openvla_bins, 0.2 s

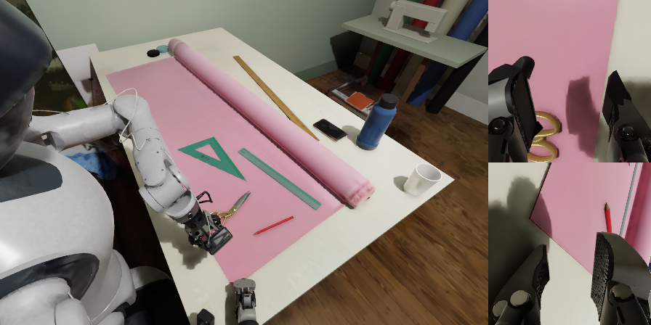R -3 347 660, -10 -41 91, 6 -91 -41, 30. L -85 240 704, 44 72 54, -73 64 -25, 46. Camera 748, 0 -67 -74

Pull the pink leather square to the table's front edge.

128 128 128 128 128 128 62 130 138 130 129 128 130 95
